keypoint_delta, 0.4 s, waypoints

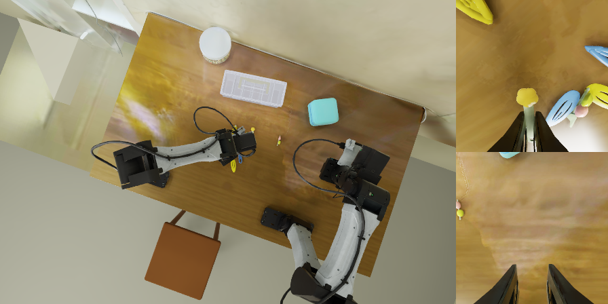R 327 764 -20, 8 97 24, 94 1 -33, 27. L -28 911 37, -6 100 -2, 57 2 -82, 10. Camera 942, -1 100 4, 100 1 0

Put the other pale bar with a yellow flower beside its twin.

R500500500496500502504500499 L578470525518500516507501491
